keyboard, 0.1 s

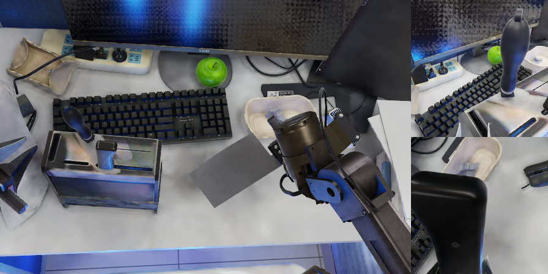R 239 628 274, 14 81 57, 67 35 -66, 30. L -223 601 247, 58 25 77, 80 -1 -60, 21. Camera 870, 11 90 42, 99 -12 0

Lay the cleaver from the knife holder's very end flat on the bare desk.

R> d2 f11 s2 k2 e2 j2 x30 L> x1
